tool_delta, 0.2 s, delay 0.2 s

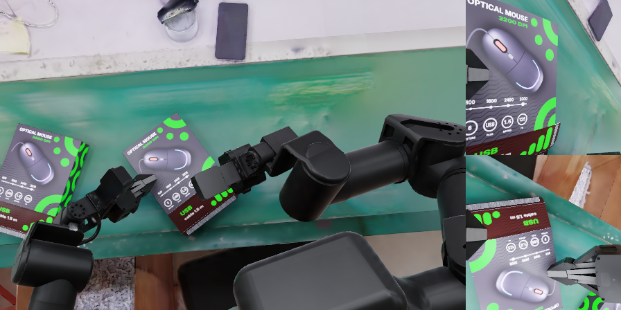R -25 929 114, -44 89 -13, -44 -9 89, 0. L -189 1004 121, 56 70 45, 62 1 -78, 0. Camera 1080, 0 98 18, 100 0 0

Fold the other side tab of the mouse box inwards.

R502499499500500499500 L476500490501497497500
